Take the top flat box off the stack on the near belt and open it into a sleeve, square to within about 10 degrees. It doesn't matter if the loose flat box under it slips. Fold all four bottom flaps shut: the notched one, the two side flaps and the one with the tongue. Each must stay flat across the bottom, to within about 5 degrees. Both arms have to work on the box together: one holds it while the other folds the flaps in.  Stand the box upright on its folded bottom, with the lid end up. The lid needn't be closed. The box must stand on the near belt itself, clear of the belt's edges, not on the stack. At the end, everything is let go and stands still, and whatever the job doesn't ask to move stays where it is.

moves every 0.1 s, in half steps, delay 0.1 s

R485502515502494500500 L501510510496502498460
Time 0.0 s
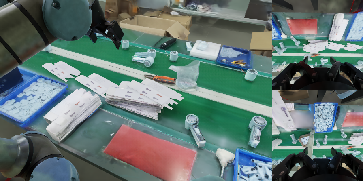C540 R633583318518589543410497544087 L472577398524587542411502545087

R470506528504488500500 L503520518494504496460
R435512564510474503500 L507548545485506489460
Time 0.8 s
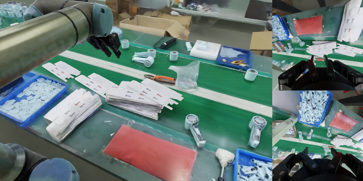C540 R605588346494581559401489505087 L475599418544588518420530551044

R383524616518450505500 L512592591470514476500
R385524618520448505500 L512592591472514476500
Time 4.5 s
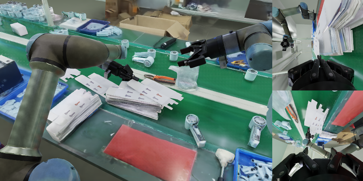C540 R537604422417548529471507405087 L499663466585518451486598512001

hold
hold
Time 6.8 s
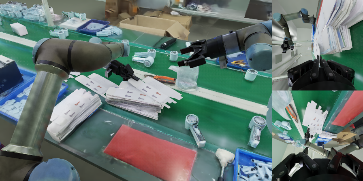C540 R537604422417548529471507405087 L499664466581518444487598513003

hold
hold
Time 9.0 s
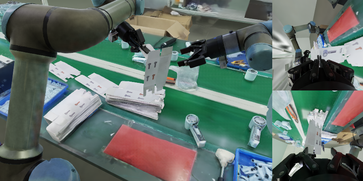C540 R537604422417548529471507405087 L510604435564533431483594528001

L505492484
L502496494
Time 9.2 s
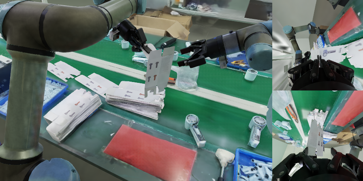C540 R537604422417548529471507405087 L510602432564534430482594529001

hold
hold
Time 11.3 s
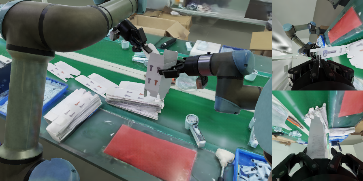C540 R524615421436545562430500428087 L511602432564533430482594529001

R475496480498534502500
R473496484498534504500
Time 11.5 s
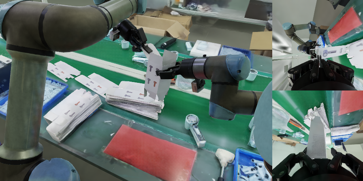C540 R522615419443546568423499436087 L511602432564533430482594529001

R471496486498534504500
R474494492498526502500
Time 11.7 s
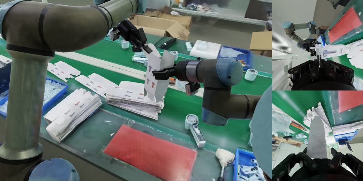C540 R520615418450546574417498445087 L511602432564533430482594529001

R478494494500520502500
R490494497500510500500
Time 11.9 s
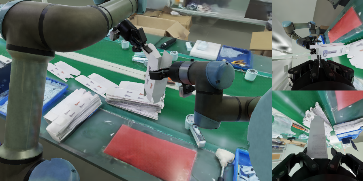C540 R517615417456546577412497452087 L511602432564533430482594529001

R496496498
R508498501
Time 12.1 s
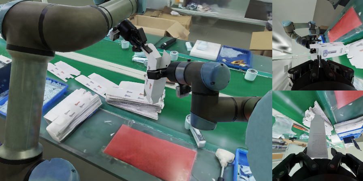C540 R516614417458546579411497455087 L511602432564533430482594529001

R514494503
R516492503502500500460
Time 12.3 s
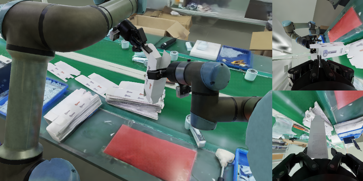C540 R517615417458546578411497455087 L511602432564533430482594529001

R512492503502500500460
R506492502502500500460
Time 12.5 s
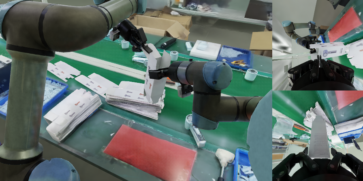C540 R518614417458546579411497455079 L511602432564533430482594529001

R504496500500500500460
R502496500500500500460
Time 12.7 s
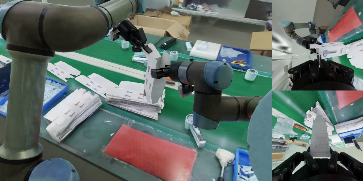C540 R518614417458546579411497455068 L511602432564533430482594529001

R502496500500500500460
R502496500500500500460
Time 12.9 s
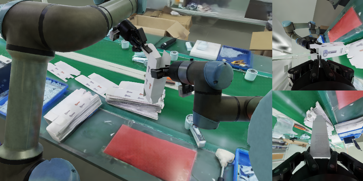C540 R518614417458546579411497455068 L511602432564533430482594529001

R502496500
R502496500
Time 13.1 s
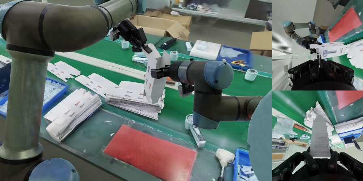C540 R518614417458546579411497455068 L511602432564533430482594529001

hold
hold
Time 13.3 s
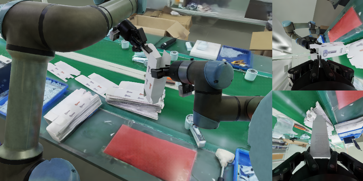C540 R519614417458546579411497455068 L511602432564533430482594529001

hold
hold
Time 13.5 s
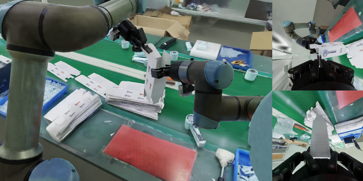C540 R519614417458546579411497455068 L511602432564533430482594529001

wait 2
L500500498500502500523
L500500500500502500523
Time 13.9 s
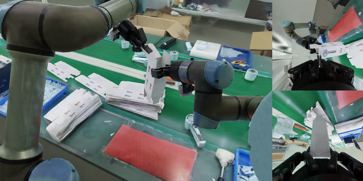C540 R519614417458546579411497455068 L511602432564533430482594529002

R504500494 L494498506500500500523
R509502489 L489494513500500500511
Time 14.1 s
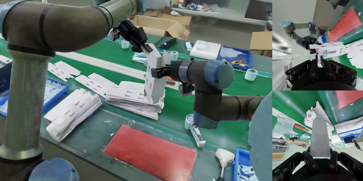C540 R519613417458546579411497455068 L511602432563533430483594529019

R522504475499504510490 L474486528
R530506468497510520490 L463482539
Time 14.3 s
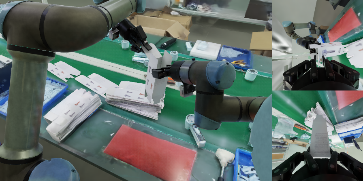C540 R520613416458545579411497455068 L509601433563533430483594529025

R530506468493524546490 L461494547490492505500
R522504473489534563490 L467508546479486509500
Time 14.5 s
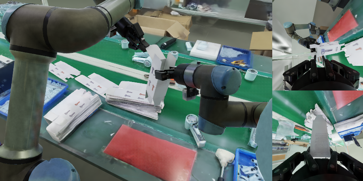C540 R523614413458543580410489459068 L506599437563533430482594529025

R517506481489540575490 L481532537465476514500
R517508483487540575490 L492544528457474515500
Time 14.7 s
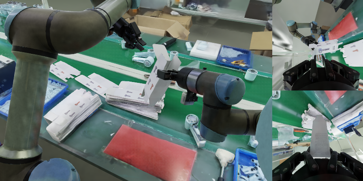C540 R525613411459536584410468470068 L503601441566530431478595520025

R519508485489540575490 L501554518453470517500
R517508483489540575490 L503554518453470517500
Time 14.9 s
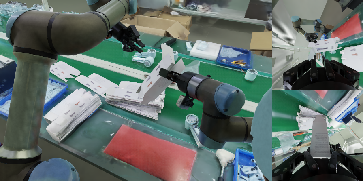C540 R527613410462530588417447482068 L503605444571524433472596505025

R515508483489538575490 L506540504465478514500
R515508483487538575490 L511528493477486508500
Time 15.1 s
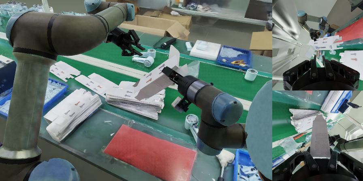C540 R528613408467524591431428494068 L503610445575518437468594488025

R515508483486538577490 L511512483490494503500
R515508483487540575490 L511502481
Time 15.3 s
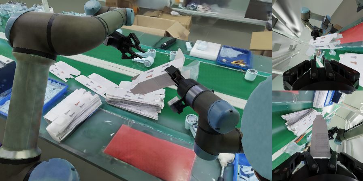C540 R530613407473520594450413504068 L504612444577516439466592481025

R515508483489540575490 L509496487
R517508483489540575490 L507496490
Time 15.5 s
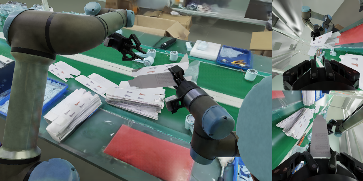C540 R532613405481518597473404512068 L505612443578516439466592480025

R517508483489538573490 L502496496
R515508485489536571490 L500498496
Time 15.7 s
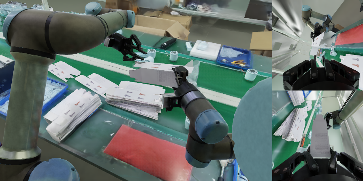C540 R533614404489517598499402517068 L506612442578516439466592480025

R509504487490528553490
R507504490493520538490
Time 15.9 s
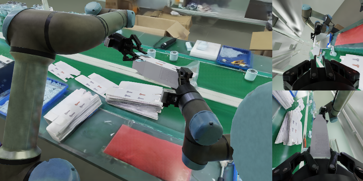C540 R535614403496519598522404520068 L506612442578516439466592480025

R502502494497508516490
R500504498500504506490
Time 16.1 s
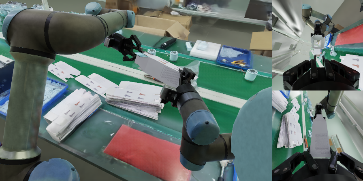C540 R536614402499521598533408520068 L505612442578516439466592480025

R498504498
R498504500
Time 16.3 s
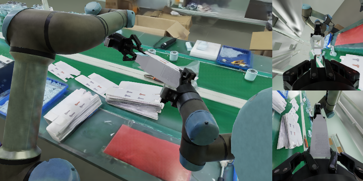C540 R536614402500520598534408519068 L505612442578516439466592480025

R498504500
R498506500
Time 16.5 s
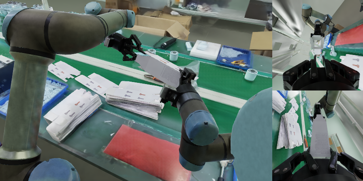C540 R536614402500520598534408519068 L506612442578516439466592480025

R498504500
hold
hold
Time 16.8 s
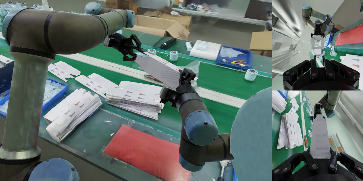C540 R535614402500521598534408519068 L506612442578516439466592480025

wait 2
L513498489
L526498480
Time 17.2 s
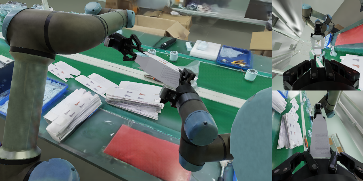C540 R535615402500521598534408519068 L506612441578516439466592480025

L527492458502502498500
L516486443
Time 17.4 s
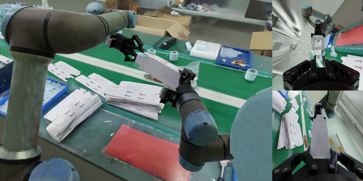C540 R535615402500521598534408519068 L508612439578516439466592480025

L503482432
L497482436
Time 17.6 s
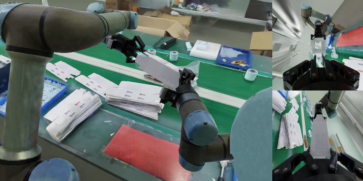C540 R535615402500521598534408519068 L509610433577515439466592481025

L504490446
L515496455
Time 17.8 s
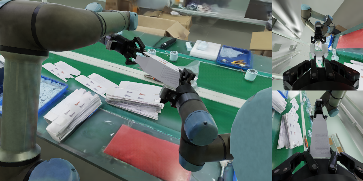C540 R535615402500521598534408519068 L509609428577515439466592481025

L520502471
L513502483
